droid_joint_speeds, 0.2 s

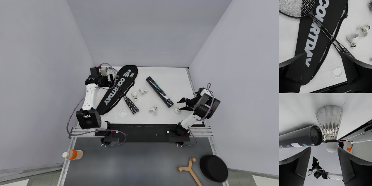R joints -38 101 63 -75 -24 50, 214 -339 84, -5 54 -84, -100 -4 3, 63. L joints 7 83 76 -44 20 1, 360 294 209, 64 -25 -72, -12 -97 23, 86. Camera -172 45 965, 51 -2 -86, 0 -100 2

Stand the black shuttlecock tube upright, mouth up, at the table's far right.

[0.67, 0.11, 0.49, -0.29, 0.15, -0.51, 0.24, 0.00, 0.00, 0.00, 0.00, 0.00, 0.00, 0.00]
